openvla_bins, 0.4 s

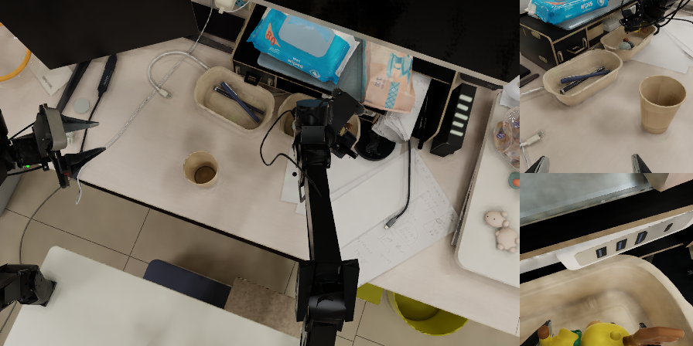R 169 -110 1043, 43 -35 83, 76 63 -13, 53. L -318 -69 888, 89 -25 38, 35 91 -22, 52. Camera 1044, 0 -23 -97

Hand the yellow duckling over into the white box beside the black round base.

128 128 132 128 128 128 35 128 128 128 128 129 128 149
